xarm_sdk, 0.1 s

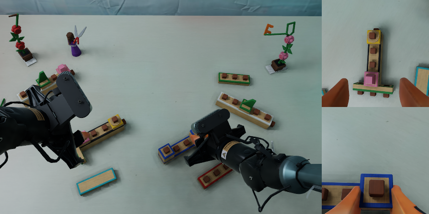R 262 -126 50, 60 34 -72, 50 -87 0, 31. L 227 152 201, 42 -26 -87, -81 -53 -24, 53. Camera -11 -3 706, 48 -3 -88, -2 -100 2
right.set_servo_cartesian([262.2, -125.8, 50.3, -179.9, -43.8, 29.7])
right.set_gripper_position(265)
left.set_servo_cartesian([226.7, 151.8, 200.9, -164.8, -25.7, -63.4])
left.set_gripper_position(453)

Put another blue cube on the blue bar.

right.set_servo_cartesian([267.0, -122.0, 54.2, -180.0, -44.2, 30.1])
right.set_gripper_position(0)
left.set_servo_cartesian([226.6, 151.7, 200.7, -164.9, -25.7, -63.3])
left.set_gripper_position(456)
